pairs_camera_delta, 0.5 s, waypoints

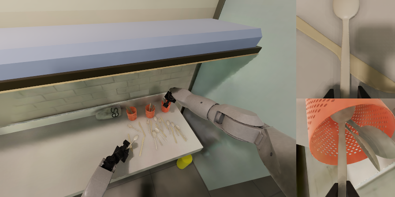R 203 8 983, 5 24 97, -82 -55 18, 8. L -162 387 801, 31 5 95, 83 48 -29, 22. Base. Camera 849, 0 -72 -70

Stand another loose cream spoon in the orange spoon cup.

R: position x=-1 y=+6 z=+4 rotation rx=+0.0 ry=+0.2 rz=-0.2 grip=+13 | L: position x=+1 y=+0 z=+1 rotation rx=+0.0 ry=+0.2 rz=+0.0 grip=-22 | base forward=+0 left=+0 turn_left=+0.0
